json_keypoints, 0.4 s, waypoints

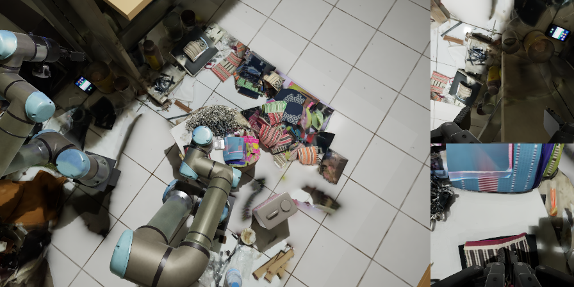R 234 -187 60, 0 0 -100, -93 -37 0, 8. L 381 355 432, 49 -2 -87, 2 100 -2, 88. Camera -5 -314 1349, 22 7 -97, 30 -95 0
{"right": {"points": [234.3, -186.8, 179.6, 246.6, -181.7, 59.5, 221.0, -191.8, 59.6]}, "left": {"points": [321.8, 357.6, 536.8, 381.5, 408.6, 431.3, 379.7, 301.1, 433.1]}}

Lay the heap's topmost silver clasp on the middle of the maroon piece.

{"right": {"points": [232.6, -186.5, 173.8, 241.0, -182.8, 53.8, 222.4, -190.2, 53.9]}}
